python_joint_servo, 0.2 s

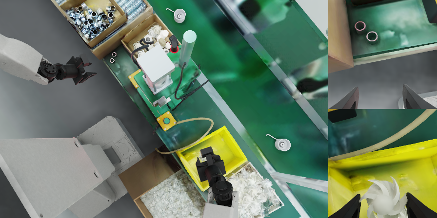R joints -51 -73 80 110 -36 -30 35, 475 -254 130, 16 47 -87, 95 -30 1, 51. L joints 4 90 -69 -129 74 -8 -35, 297 350 69, 65 -11 -75, -16 -99 0, 50. Camera 397 -85 1117, 6 9 -99, 82 -58 -1
right.servo_j([-0.887, -1.269, 1.393, 1.914, -0.623, -0.515, 0.605])
right.gripper.move(0.051)
left.servo_j([0.069, 1.574, -1.201, -2.247, 1.293, -0.147, -0.613])
left.gripper.move(0.050)

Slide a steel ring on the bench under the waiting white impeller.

right.gripper.move(0.009)
left.servo_j([0.152, 1.506, -1.111, -2.231, 1.457, 0.045, -0.667])
left.gripper.move(0.058)
